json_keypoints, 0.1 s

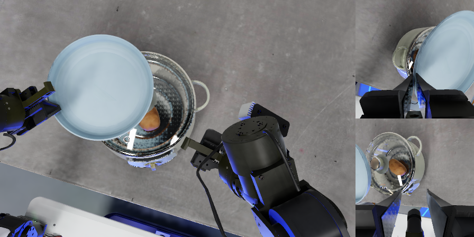R 282 -40 274, 29 36 -89, -9 -91 -40, 39. L 272 257 244, 39 -30 -87, 55 -69 48, 4. Camera 208 2 799, 20 6 -98, 29 -96 0
{"right": {"points": [247.1, -83.2, 380.8, 284.5, -13.1, 286.1, 279.1, -67.2, 262.4]}, "left": {"points": [225.3, 292.5, 348.7, 278.2, 248.4, 249.7, 265.2, 264.7, 238.4]}}

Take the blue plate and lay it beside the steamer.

{"right": {"points": [250.9, -71.9, 377.2, 287.3, -1.1, 282.6, 287.6, -56.2, 260.2]}, "left": {"points": [222.8, 322.6, 348.3, 274.5, 278.7, 248.8, 263.5, 292.3, 239.1]}}
